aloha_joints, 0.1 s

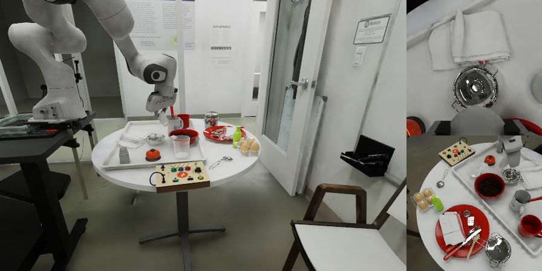R joints -66 50 53 -137 -57 139 -65, 417 4 177, -21 15 -97, 59 81 0, 38. Camera 441 -1025 441, 18 92 -35, 98 -19 0
[-1.147, 0.867, 0.917, -2.388, -0.998, 2.427, -1.131, 0.48]

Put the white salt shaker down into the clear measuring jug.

[-1.207, 0.920, 0.952, -2.301, -0.882, 2.298, -1.295, 0.00]
